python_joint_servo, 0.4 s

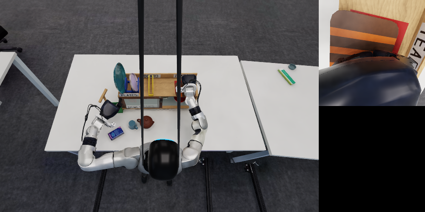R joints -63 -33 42 29 -50 22 38, 451 -146 198, 19 -2 -98, 95 27 18, 0, tips -18 78 115, -17 94 116, -53 46 56. L joints 50 90 33 -14 29 -19 20, 273 277 197, 51 12 -85, 61 -75 26, 39, tips 10 60 125, 14 114 123, 51 52 62. Camera -139 14 1049, 46 0 -89, 4 -100 2
right.servo_j([-1.092, -0.576, 0.734, 0.506, -0.867, 0.387, 0.660])
right.gripper.move(0.000)
right.move_thumb(-0.018, 0.078, 0.115)
right.move_index(-0.017, 0.094, 0.116)
right.move_middle(-0.053, 0.046, 0.056)
left.servo_j([0.865, 1.570, 0.575, -0.237, 0.507, -0.334, 0.354])
left.gripper.move(0.039)
left.move_thumb(0.010, 0.060, 0.125)
left.move_index(0.014, 0.114, 0.123)
left.move_middle(0.051, 0.052, 0.062)

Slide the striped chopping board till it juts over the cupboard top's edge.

right.servo_j([-0.973, -0.688, 0.727, 0.157, -0.904, 0.529, 0.833])
right.move_thumb(-0.018, 0.077, 0.115)
right.move_index(-0.017, 0.093, 0.116)
left.gripper.move(0.046)
left.move_thumb(0.009, 0.060, 0.124)
